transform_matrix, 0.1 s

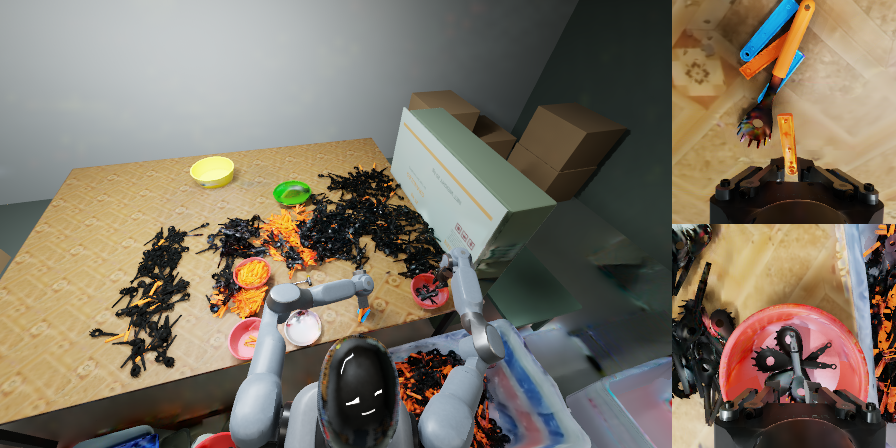R 673 -427 126, 19 3 -98, -97 -17 -19, 24. L 655 -44 63, 47 2 -88, -22 97 -9, 13. Camera -109 45 1310, 70 2 -71, 7 -100 3
right matrix: 0.170 -0.967 0.188 0.673 -0.985 -0.167 0.033 -0.427 -0.001 -0.190 -0.982 0.126; gripper: 0.024
left matrix: -0.857 -0.222 0.466 0.655 -0.239 0.971 0.023 -0.044 -0.457 -0.091 -0.885 0.063; gripper: 0.013

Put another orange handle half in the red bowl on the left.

right matrix: 0.169 -0.968 0.188 0.673 -0.986 -0.166 0.032 -0.427 0.000 -0.191 -0.982 0.126
left matrix: -0.855 -0.224 0.467 0.650 -0.242 0.970 0.022 -0.044 -0.458 -0.094 -0.884 0.075; gripper: 0.000
